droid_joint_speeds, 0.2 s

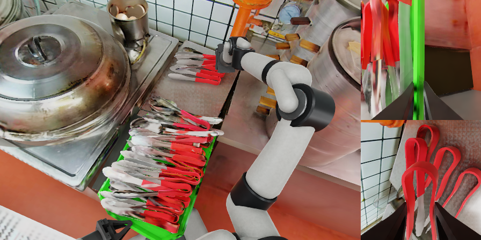R joints 28 157 23 -97 -111 -6 18, 621 -437 116, 61 -20 -77, -72 27 -64, 32. L joints 54 40 38 -144 6 -73 -78, 224 101 -9, 8 -89 -44, -30 40 -87, 10. Torso joints 537. Base. Camera 125 27 764, 42 -27 -87, -44 -90 7

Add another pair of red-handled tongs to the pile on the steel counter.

[0.46, -0.07, 0.21, 0.33, -0.07, 0.00, -0.05, 1.00, 0.00, 0.00, 0.00, 0.00, 0.00, 0.00, 0.00, 1.00, 0.000, 0.000, 0.000, 0.00]
